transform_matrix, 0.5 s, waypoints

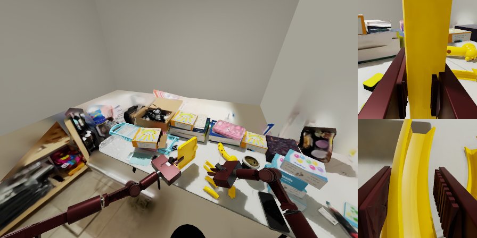R 572 -200 60, 53 56 -64, 73 -69 0, 28. L 619 -16 128, 68 -73 0, -73 -68 0, 11. Base. Camera 95 -1 705, 87 0 -50, 0 -100 1
right matrix: 0.438 0.728 0.527 0.572 0.468 -0.686 0.557 -0.200 0.767 0.003 -0.642 0.060; gripper: 0.028
left matrix: 0.001 -0.733 0.680 0.619 -0.001 -0.680 -0.733 -0.016 1.000 0.000 -0.002 0.128; gripper: 0.011
base: 0.000 0.000 0.000

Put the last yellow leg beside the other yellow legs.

right matrix: 0.441 0.742 0.505 0.585 0.495 -0.670 0.553 -0.225 0.749 0.006 -0.663 0.016; gripper: 0.000
left matrix: 0.001 -0.733 0.680 0.619 -0.003 -0.680 -0.733 -0.016 1.000 -0.001 -0.002 0.128; gripper: 0.000
base: 0.000 0.000 0.001
